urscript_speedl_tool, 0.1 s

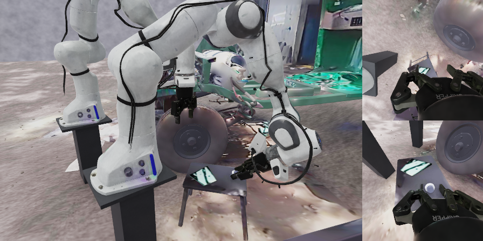R 228 543 804, -68 63 37, 48 -1 88, 55. L 14 357 935, 0 100 1, 64 0 77, 88. Camera 761, 0 35 93, 100 0 0

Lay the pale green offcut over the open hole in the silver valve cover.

speedl(in_tool([0.081, 0.001, -0.108, 0.00, 0.00, 0.00]), a=5) # right
rq_move(95) # right
speedl(in_tool([-0.021, -0.005, 0.016, 0.00, -0.01, 0.04]), a=5) # left
rq_move(0) # left
